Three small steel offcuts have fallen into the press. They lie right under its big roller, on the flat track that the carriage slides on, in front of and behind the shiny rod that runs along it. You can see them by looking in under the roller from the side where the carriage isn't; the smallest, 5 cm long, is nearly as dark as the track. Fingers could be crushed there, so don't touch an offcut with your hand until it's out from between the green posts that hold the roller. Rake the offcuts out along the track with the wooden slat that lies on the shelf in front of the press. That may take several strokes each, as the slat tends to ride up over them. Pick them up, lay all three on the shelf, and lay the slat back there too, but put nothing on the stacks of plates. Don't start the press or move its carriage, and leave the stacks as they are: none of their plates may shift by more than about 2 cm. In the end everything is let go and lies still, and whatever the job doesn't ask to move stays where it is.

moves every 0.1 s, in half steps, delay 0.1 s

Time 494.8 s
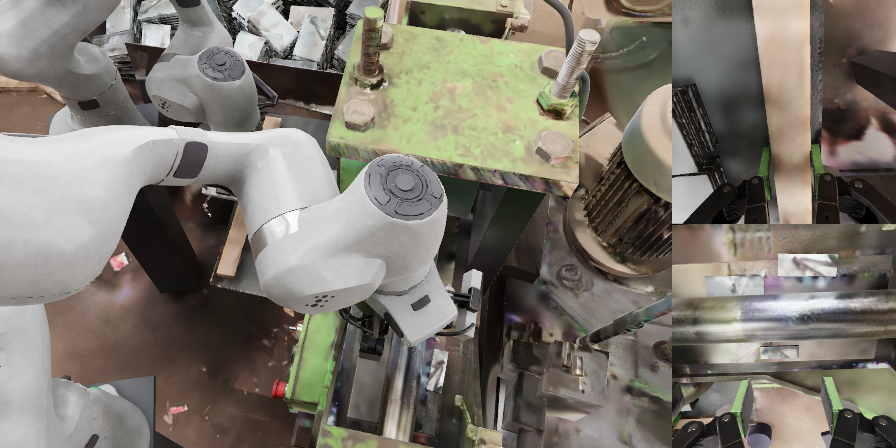C561 R517691316500600500480500402063e411579285 L460748407500600500402500519036e414583424

L498498500500500500524
L498500502500498500520
L497500504500498500506
L497500504
hold
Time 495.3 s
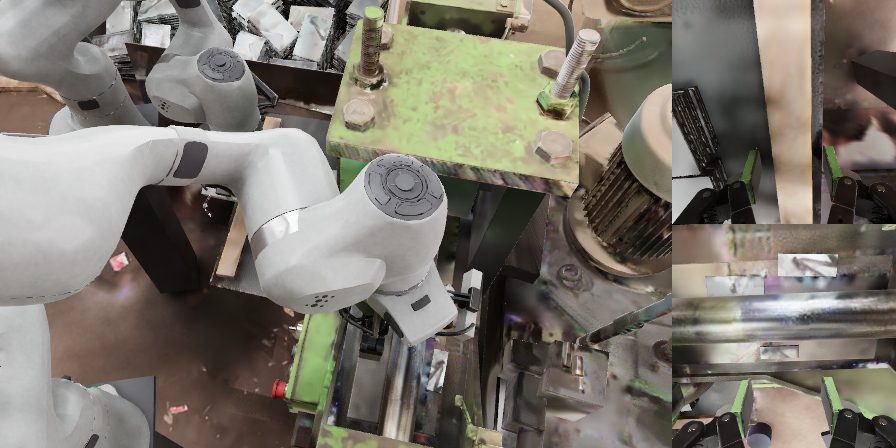C561 R517691316500600500480500402064e411579286 L460748407500600500402500518059e412583425

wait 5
R502522502 L498470502
R501542504 L498440502
R501562506 L498410500
R503558507 L499412496
R507556509 L505400507
R510554510 L506396523
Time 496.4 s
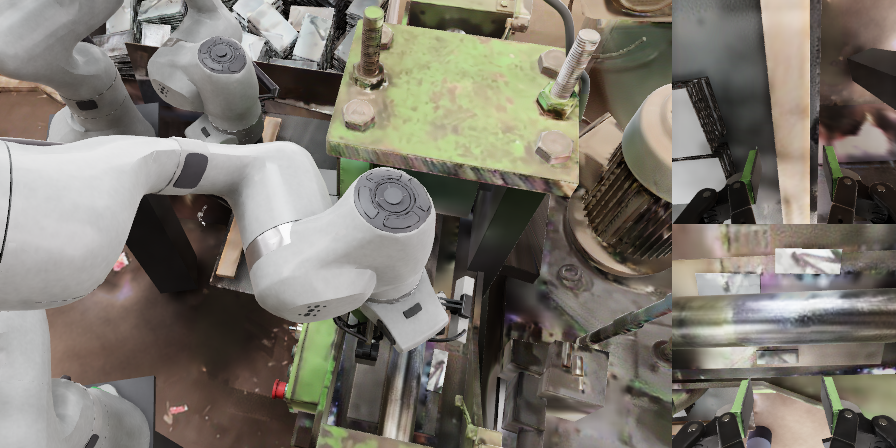C561 R515697316501600500480500402064e412579286 L461739407499600501402499518059e404581432

R512554512 L509394540
R512546512 L508414538
R510540510 L514418549
R510536510 L520424560
R510536510 L525422575
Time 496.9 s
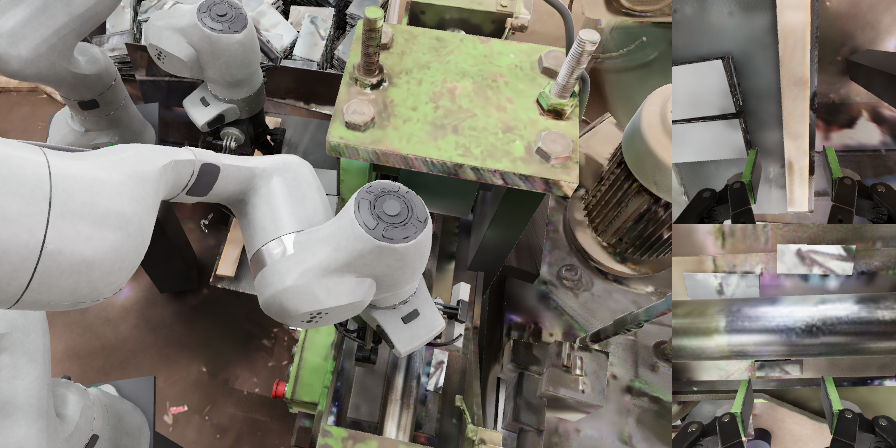C561 R516702317501600500480500402063e415579287 L463726411499600499401499516059e388579444

R508532510 L523434565503504496500
R508530510 L527430568503504496500
R509530508 L530426570503506496500
R509528508 L535418579503506496500
R509526508 L531430568505504497500
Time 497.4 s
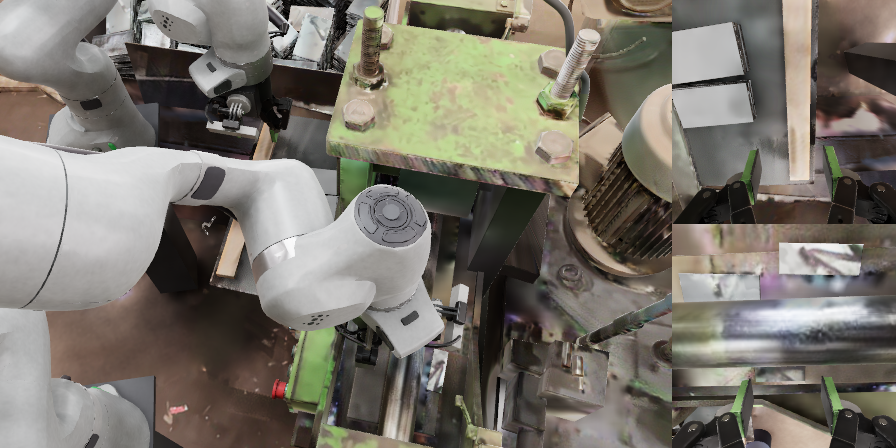C561 R516705317501600500480500402063e417579287 L467717421498600498401499517059e378581450

R509526508 L530428572505504497500
R509526508 L530426574505504497500
R509526508 L531422580505504497500
R509526508 L526432573505504495500
R509526508 L523436569507504495500
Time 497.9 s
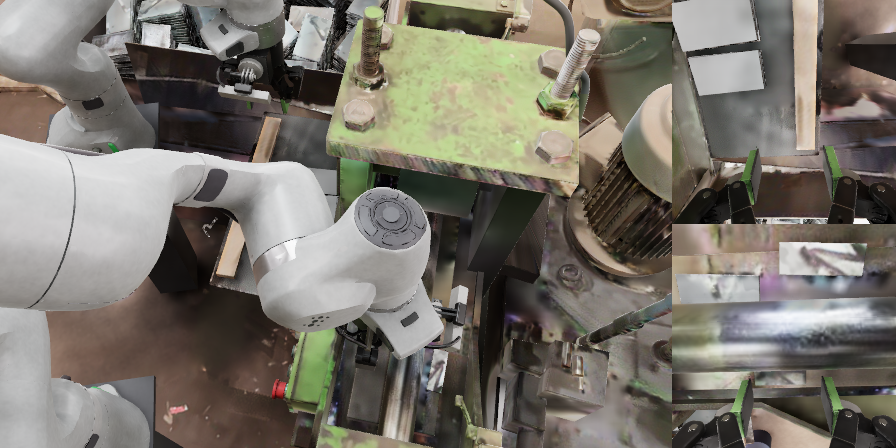C561 R516706317501600500480500402064e418579287 L473707430499600497401499517059e373582453

R509524508 L518442562507504497500
R509524508 L514446557507504497500
R509522508 L515448555507504497500
R509522508 L511454553507504497500
R507522507 L508458550507504497500
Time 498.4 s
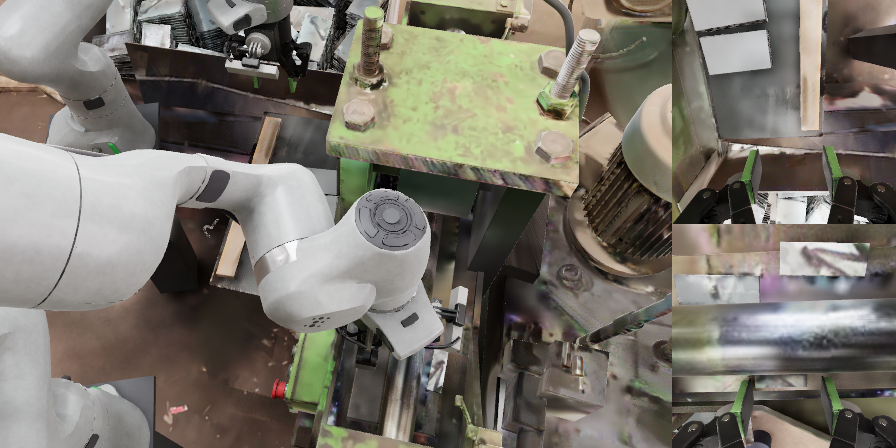C561 R516706317501600500480500402064e419579288 L476702435499600497401500517059e370583454

R507522507 L506460548507504497500
R507520507 L504462545507504497500
R507514505 L504460545507504497500
R508506503 L504460545507502497500
R504506501 L503464541506502499500
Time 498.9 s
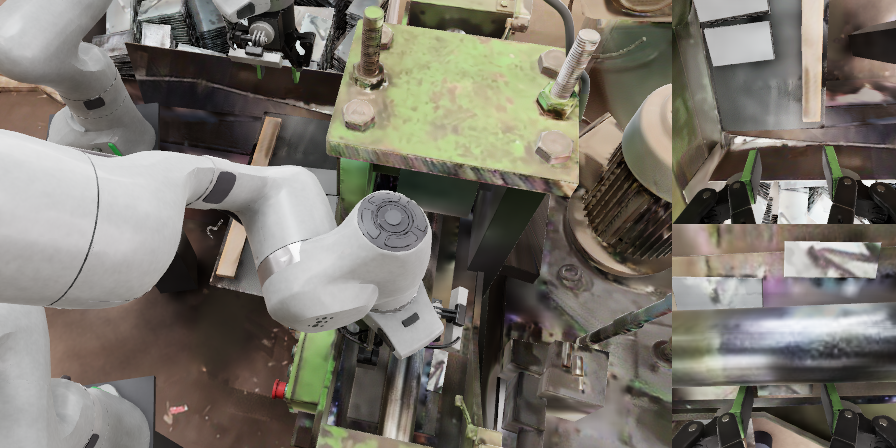C561 R517708318500600500479500402064e421579288 L477699438499600497401500517059e370583454

R502506500 L500468536506504499500e476510512
R502506500 L498472534507504497500e476510512
R500506500 L499474530507504497500
R500506500 L498474526507504497500
R498506500 L498474522507504497500
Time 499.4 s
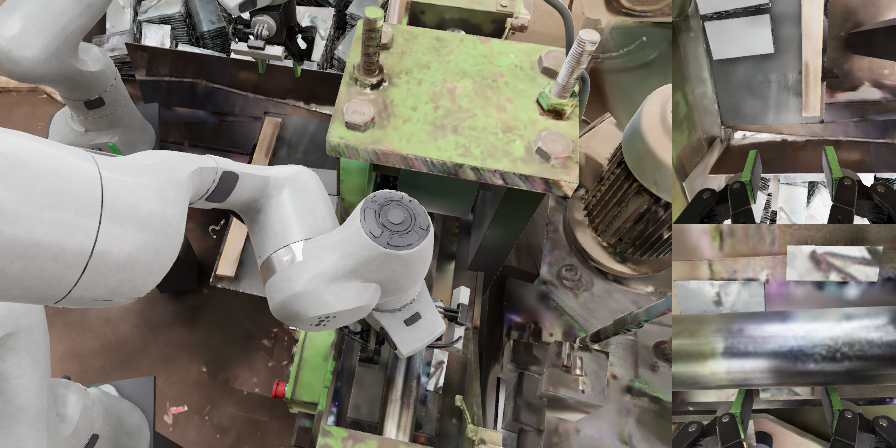C561 R517708318501600500479500402064e421579288 L478698441499600498401499517059e369584455

R498506500 L499478518
R498506500 L498484514
R498506498 L499492508
R498506498 L499500506
R498506500 L499504504
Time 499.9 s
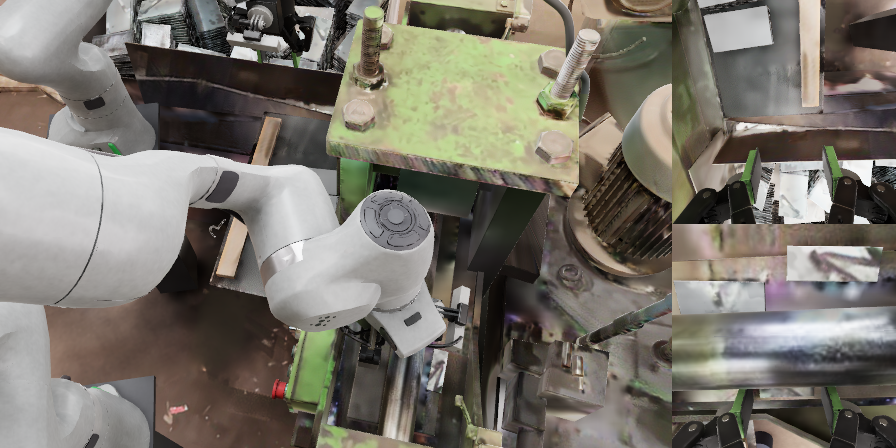C561 R517708318501600500479500402064e421579288 L477694443501600500402501519059e366585456

R498506500 L500506502
R498506498 L500506502
R498506500 L500506502
R498506500 L500506500
R498506498 L500506500
R498506498 L500506500
R498506498 L502504500
R498506500 L502504500
R498506498 L504502501
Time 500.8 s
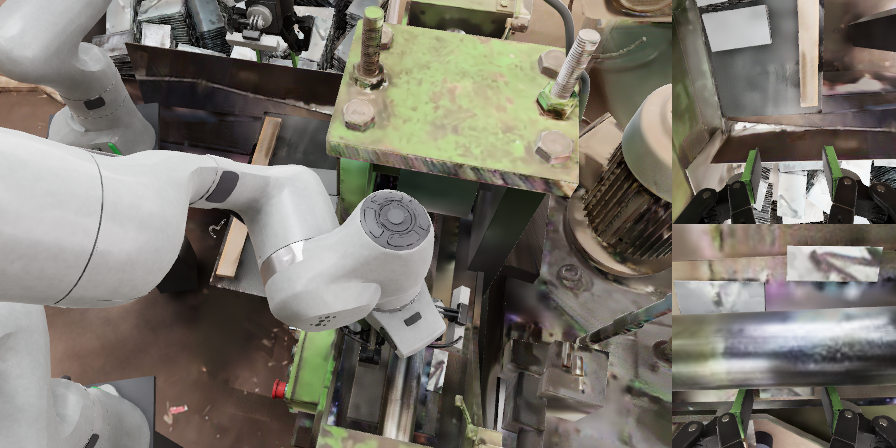C561 R517708318501600500479500402064e421579288 L477695443500600500402500518059e366585456

R498506500 L504502499
R498502500500500502491 L504502499
R498496498500500502491 L504502501
R498496498500500502483 L504502501
R494500499500500502491 L504502501
R492500497500500502492
R490504496
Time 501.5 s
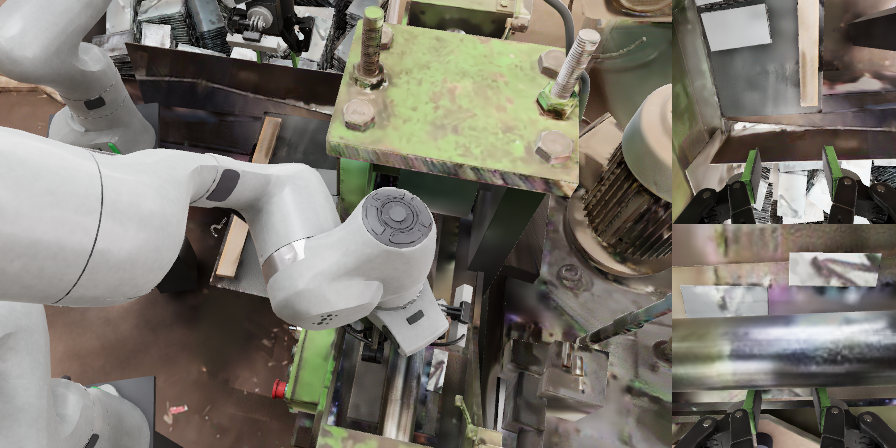C561 R518708318501600500480500402048e421579288 L477695443500600500402500518059e366585456

R490504496
R490504496
R490504496
R490504496
R490504496
R490504498
R490504496500500502460
R490504496500500502460
R490504496500500502460
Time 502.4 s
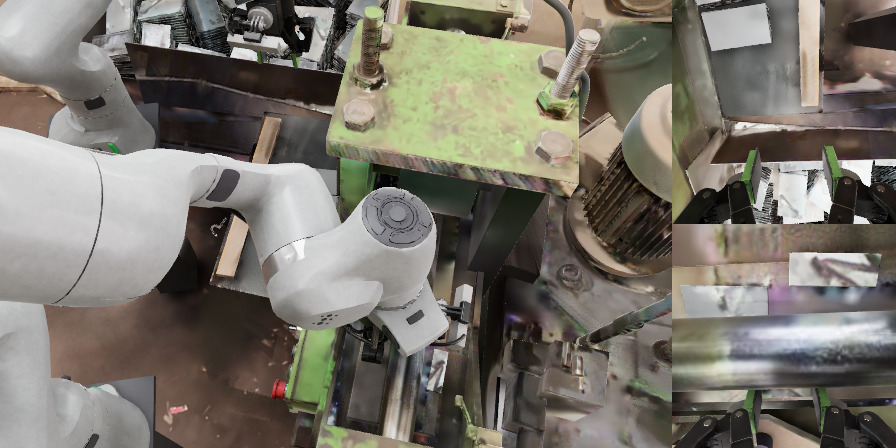C561 R518708318501600500480500402048e421579288 L477695443500600500402500518059e366584455

R490504496
R490504496
R490504496
R490504496
R490504496
R490504496
R491480494
R489458492
R488426488
R489394482
R495398485
R496414485
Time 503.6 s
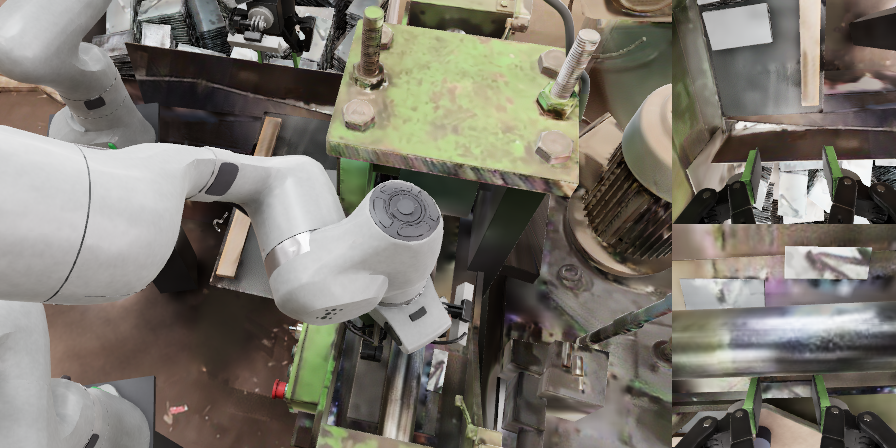C561 R517702318498600499479499402048e419579288 L477695443501600500402500518059e366584455

R496440487
R496458489
R497468491
R497478493
R499488496
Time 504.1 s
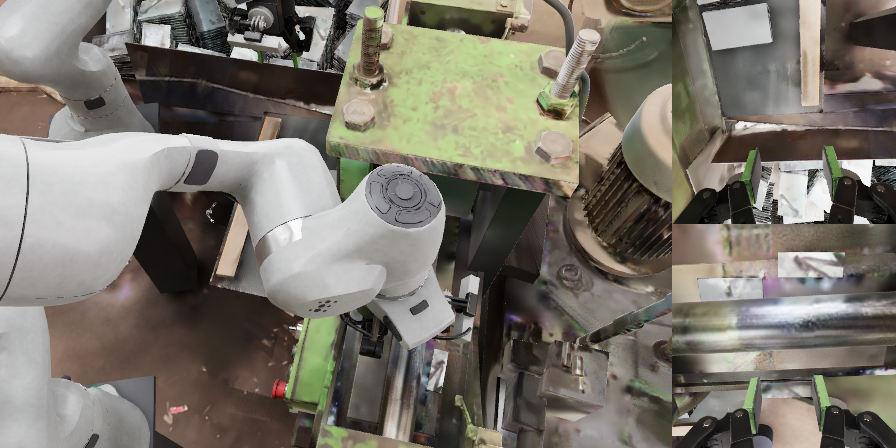C561 R517695316500600500478500402048e413579286 L477695443501600500402500518059e366584455

R498496498
hold
R498506498
R498504500
hold
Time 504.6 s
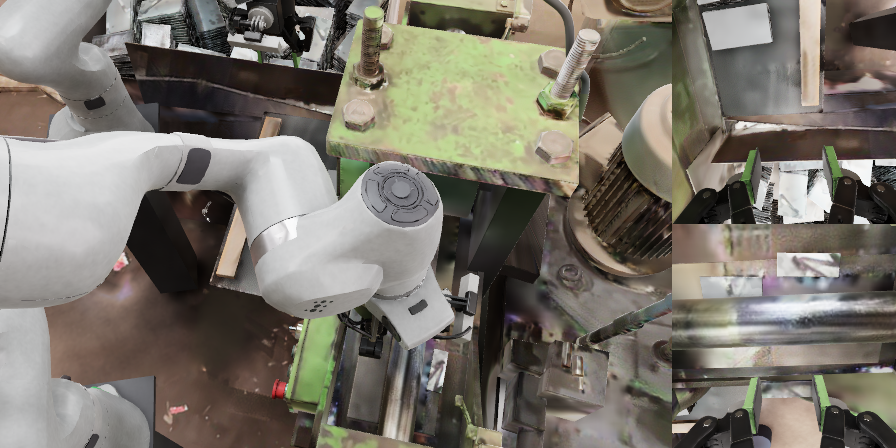C561 R516694316500600500480500402048e411579285 L477695443501600500402500518059e366584455

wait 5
R477486506
R452470510
R439464512
R416468518
R401478521
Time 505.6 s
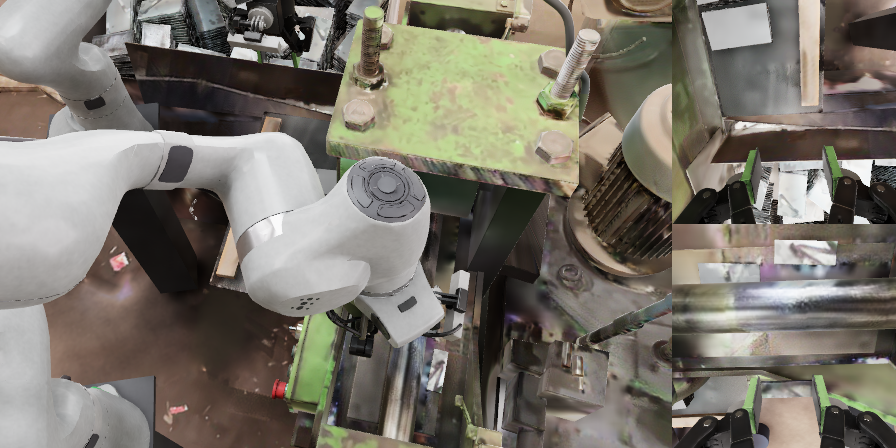C561 R511691316500600499481499402048e405579284 L477695443500600500402500518059e366584455

R390488526
R413494523504506501490
R413496523504508501490
R409496523504508503490
R398496527502508502490
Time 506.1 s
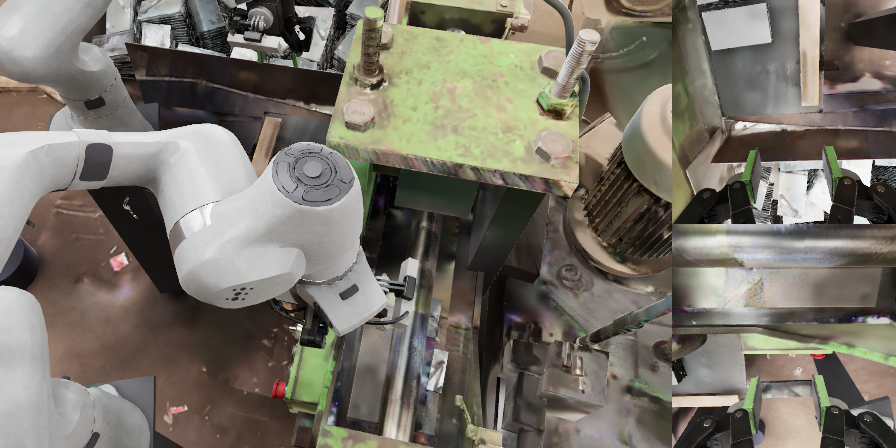C561 R496690318500600499483499402048e390582280 L477695443500600500402500518059e366584455

R419494524502508500490
R417492524502508498490
R410492525504508501490
R398492527504508501490
R419492524502506500490
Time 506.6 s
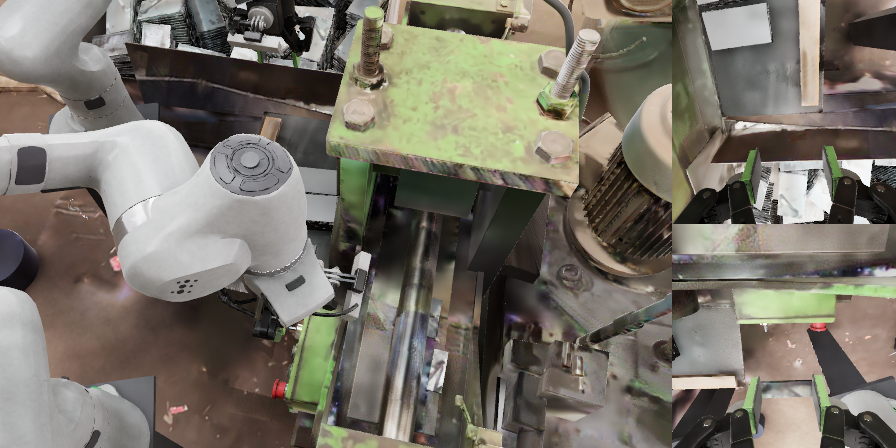C561 R481691321499600499482499402048e378586275 L477695443500600500402500518059e366584455

R420496531502506498490
R417502536502506498490
R407508545504508499490
R425504536502508498490
R433512545502506498490
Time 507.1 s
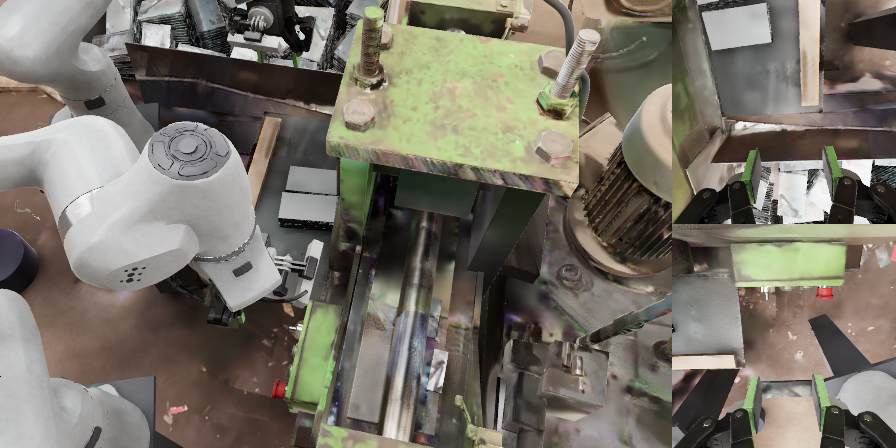C561 R467692326500600499482499402048e369592269 L477695443500600501402500518059e366584455

R439520556504506499490
R439532569504506501490
R456524557502506500490
R473532564502506500490
R485542575504508501490e552460539
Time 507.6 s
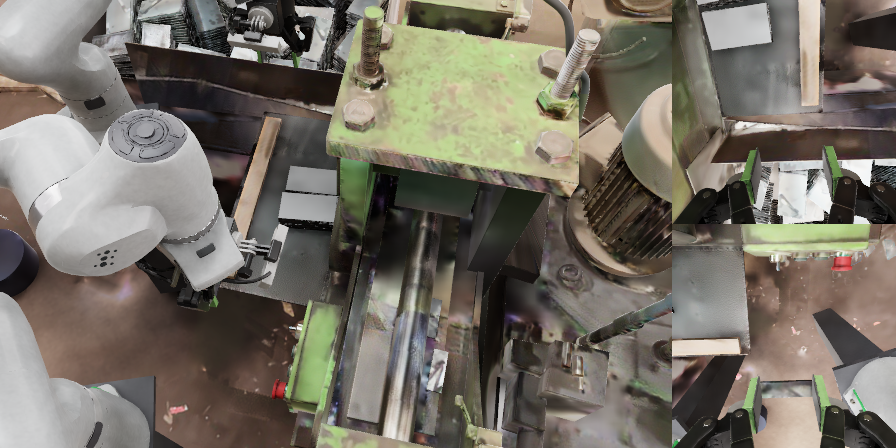C561 R459697334501600499482499402048e367594266 L477695443500600501402500518059e366584455

R491554590504508503490e575442562
R491548576501506504490
R497554579499506508490
R503556588501506508490
R509560601501506508490
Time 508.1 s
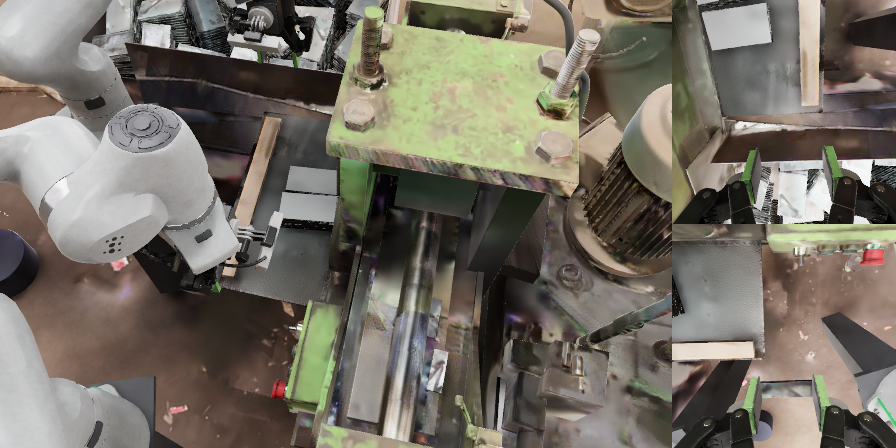C561 R459705343505600500482501402048e375589273 L477695443500600500402500518059e366584455

R505548588502506511490
R507554590502508513490
R511556591502508511490
R515562600501508508490
R510552583501508508490
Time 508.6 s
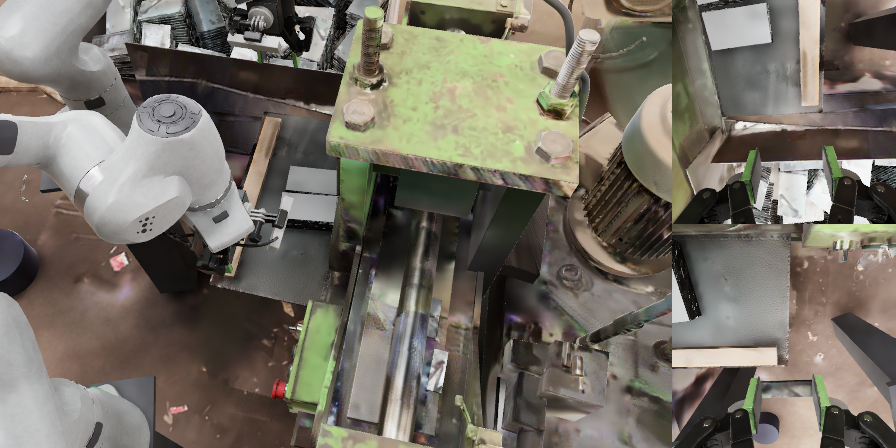C561 R461713355504600500482501402048e390582285 L477695443500600500402500518059e366584455

R512556585501506508490
R515560588501506508490
R516566596501506506490
R510556583501506506490
R507562587503506509490
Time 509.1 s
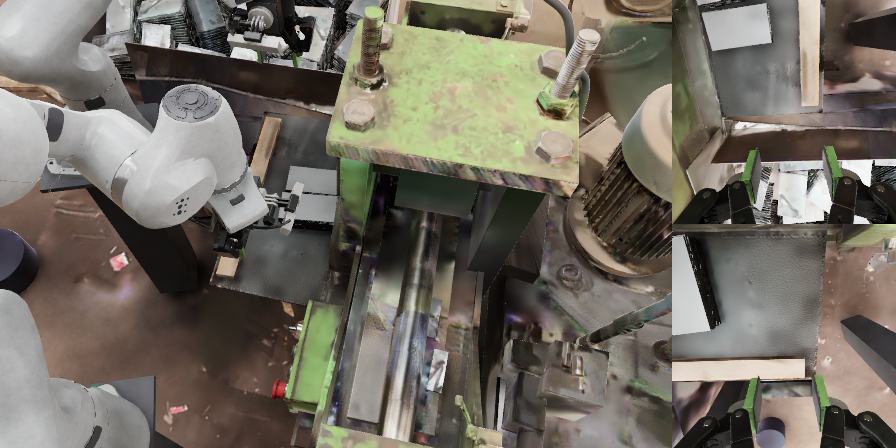C561 R464722366504600499482500402048e408580296 L477695443500600500402500518059e366584455

R509564589503506509490
R512570597503506507490
R507580588503508509490
R501586573504508511490
R500584557504508511490
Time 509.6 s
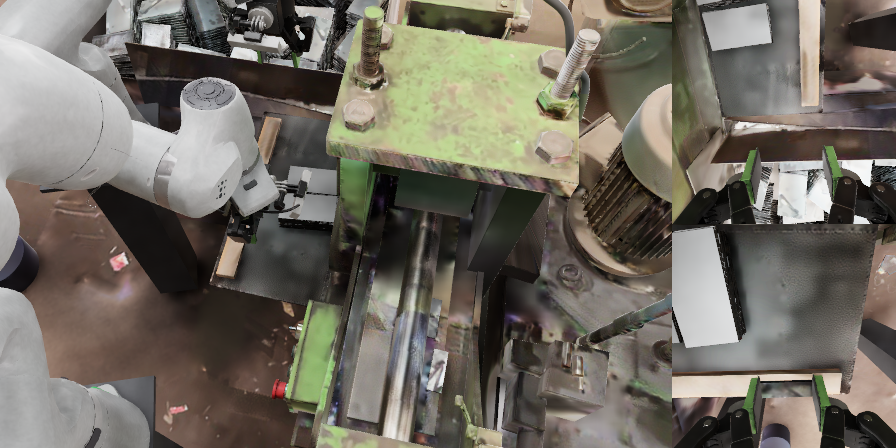C561 R467731377504600499483499402048e427583305 L477695443500600500402500518059e366584455

R498568544505508509490
R496558536503508507490
R493548531501506504490
R493540527502506502490
R492538525502506502490
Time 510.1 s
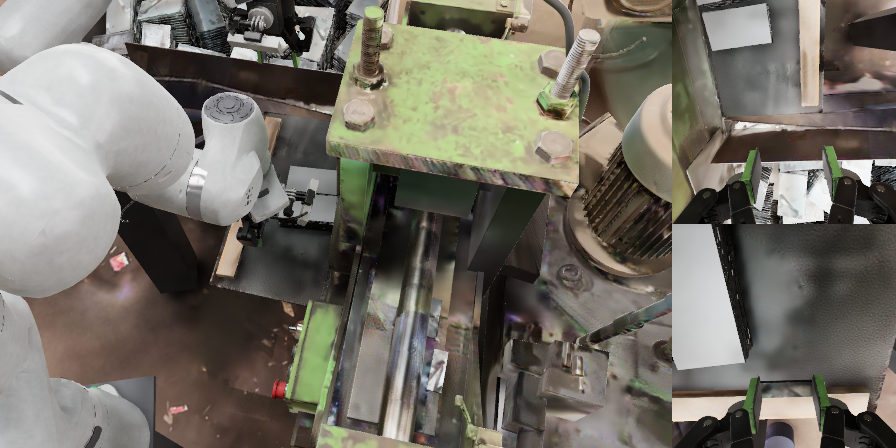C561 R468740379501600499482499402048e439588310 L477695443500600500402500518059e366584455

R494536523502508502490
R494536523502508502490
R494532523504506503490
R494532523504506503490
R492532521502506502490
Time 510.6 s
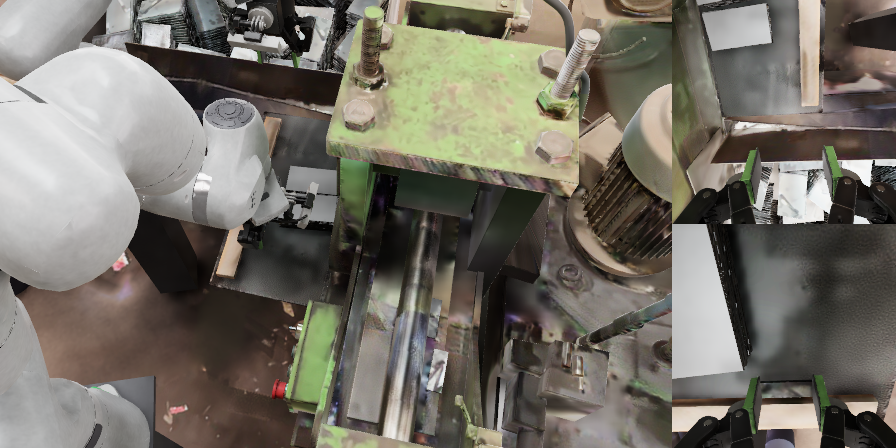C561 R468744380501600500482500402048e441589312 L477695443500600500402500518059e366584455

R492528521502508502490
R492524521502508502490
R494520521502506502490
R494518521502506502490
R494518521502506502490
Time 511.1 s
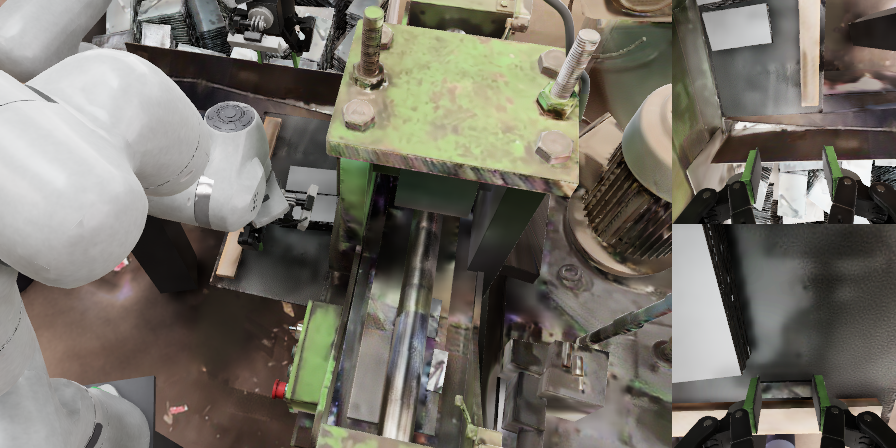C561 R467745380501600499482500402048e443591313 L477695443500600500402500518059e366584455

R495518517502506502490
R496514513
R499508506
hold
hold
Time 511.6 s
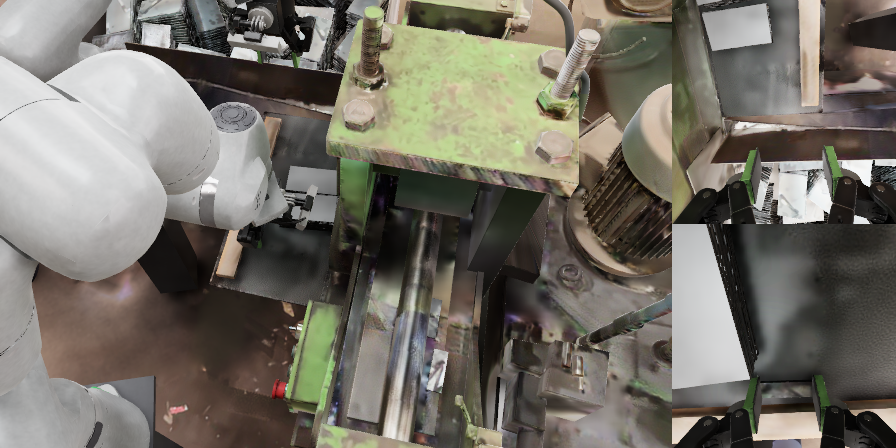C561 R467748383500600500479500402048e445592315 L477695443500600500402500518059e366584455

R500494498
R500494498
R501494496
R499494496
R499494496
R499494496
R499494496
R499494496
R499494496500500500514
R499494496500500500512
R499496496500500500512
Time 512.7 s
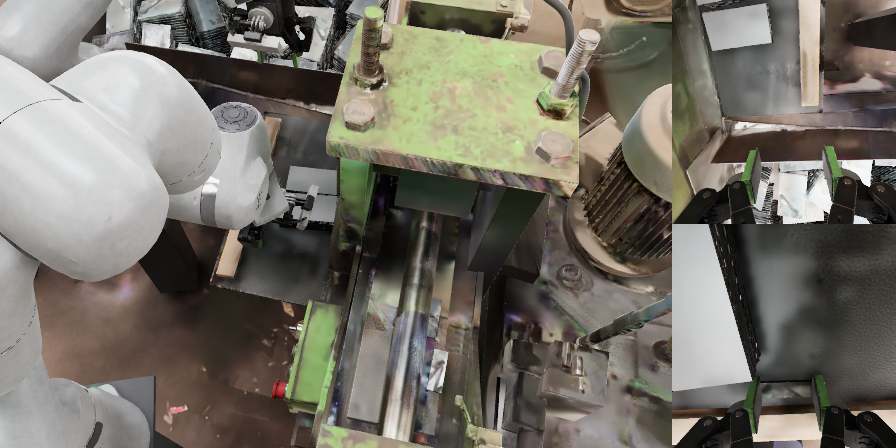C561 R467747383500600500479500402052e445592315 L477695443500600500402500518059e366584455

R499498496500500500508
R497498495
hold
hold
hold
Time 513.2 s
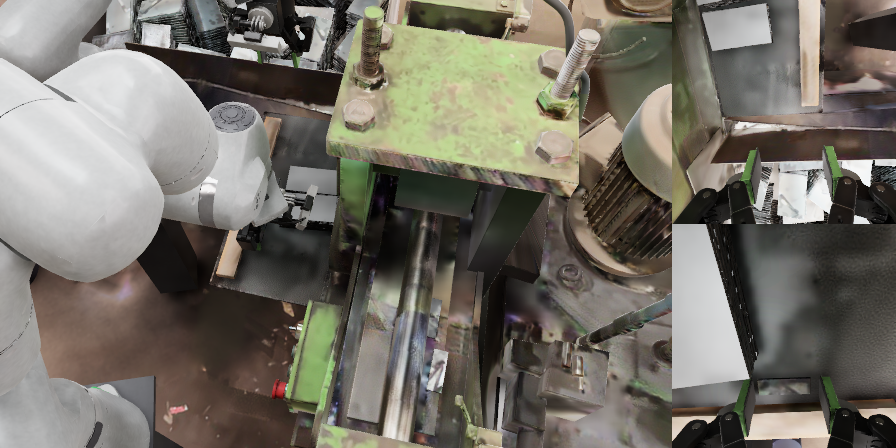C561 R467747382501600500479500402060e443591314 L477695443500600500402500518059e366584455

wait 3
R500456500
R500410500
R494380466
R490368429496496497500
R483378387495496495500
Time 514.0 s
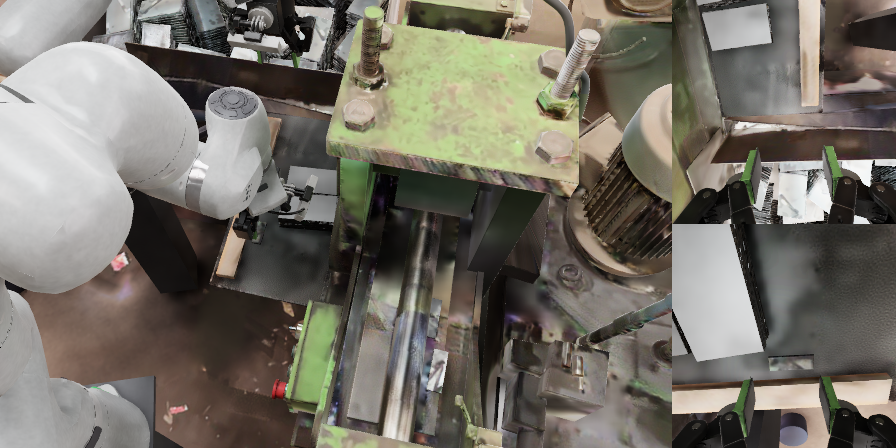C561 R465735382497600503476502403060e433587307 L477695443500600500402500518059e366584455

R477392364493496493500
R474400357493496491500
R471402361495498491500
R468400371499498494500
R464398378
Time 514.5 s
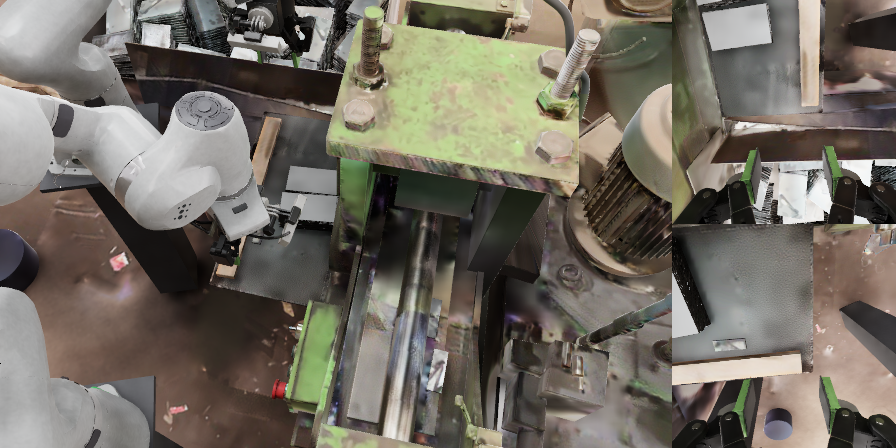C561 R462718357499600498474498403060e397582292 L477695443500600500402500518059e366584455

R462398382505496497500
R459398385506496499500
R465398386508494499500
R475400388509494497500
R499410400507492497500
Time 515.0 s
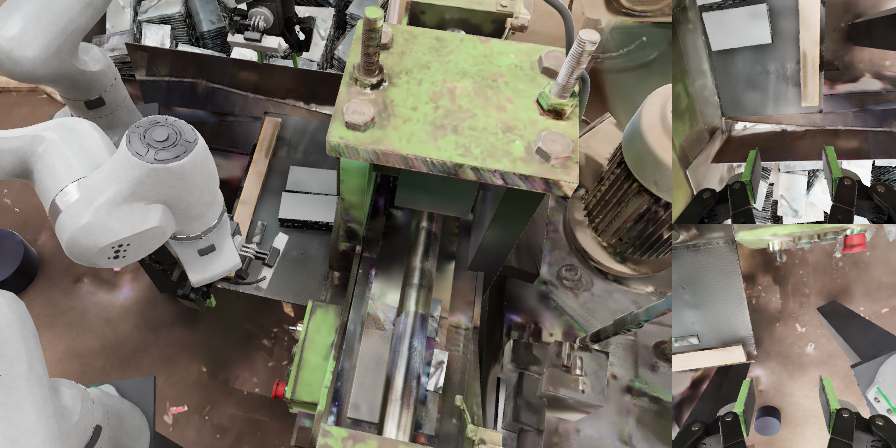C561 R457702333499600498471498404060e367593274 L477695443500600500402500518059e366584455

R519424412505494497500
R534434423504494499500e446546509
R527454448502494500500e474520522
R542460457502494502500
R557460463499492504500
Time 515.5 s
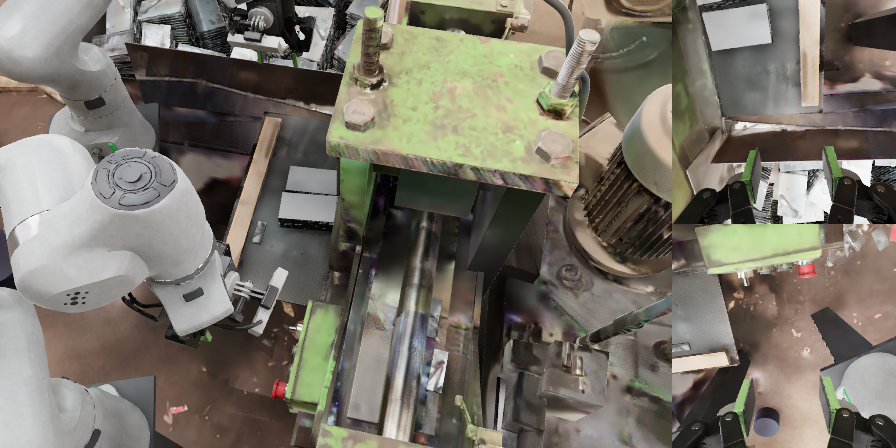C561 R462694319502600500469501405060e353604270 L477695443500600500402500518059e366584455

R573456464501492504500
R561462478501492506500
R573470486501492508506
R587478491501492508506
R603480491501494508506
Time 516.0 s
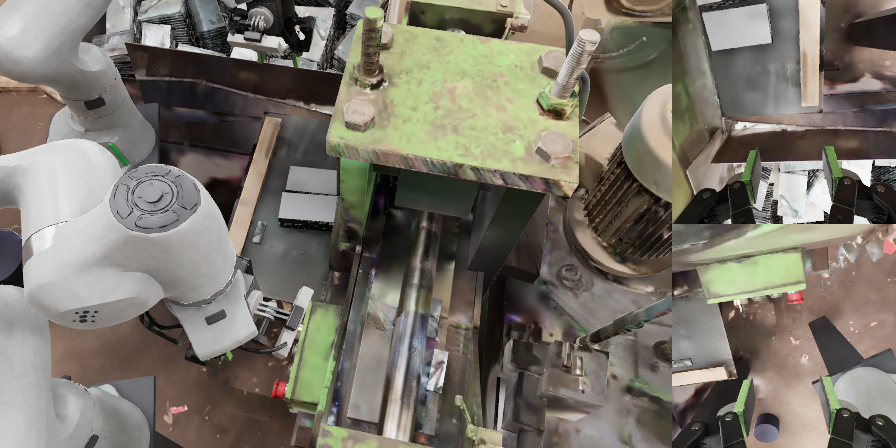C561 R471689312504600500469502405066e357600276 L477695443500600500402500518059e366584455

R584486494500494510500
R590488493500494510500
R599490493499492508500
R611488491499492506500
R590490493501492508500
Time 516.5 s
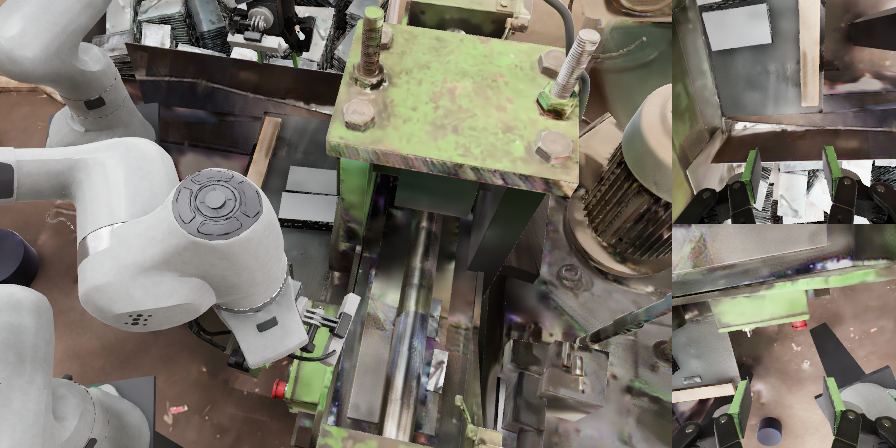C561 R485688310504600500468501405066e370590282 L477695443500600500402500518059e366584455

R595492492501494508500
R603492490501494508500
R614492485499494506500
R595494488499494506500
R600498487499494506506
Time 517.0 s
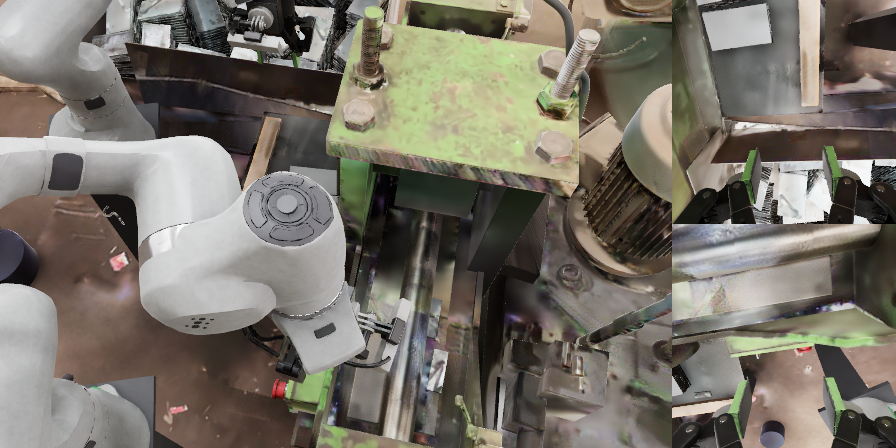C561 R499686308503600501467501406066e385583285 L477695443500600500402500518059e366584455

R606500486499494506506
R617498484499494504506
R598500487499494506500
R602502485499494506500
R607504482499494506500
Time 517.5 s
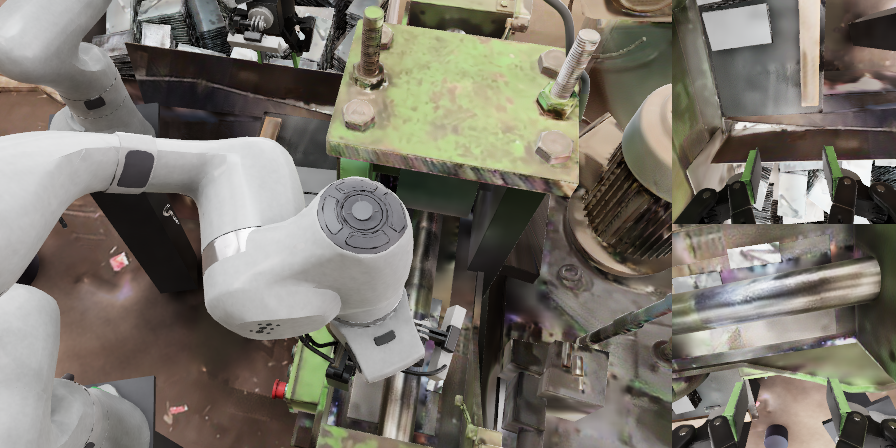C561 R512685306502600501466501406072e399580286 L477695443500600500402500518059e366584455

R617502480499494504500
R598504483499494504500
R603512481499494504500
R607518480497494506500
R613520479497494504500
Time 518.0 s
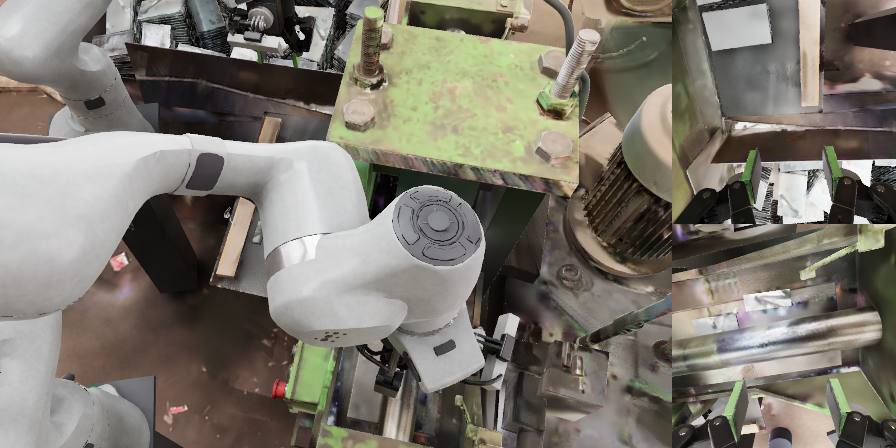C561 R526684304502600502465502406072e413579287 L477695443500600500402500518059e366584455

R602548485497494504500
R585576490497492506500
R562580494497492506500
R545586498497492506500
R537578498497492504500
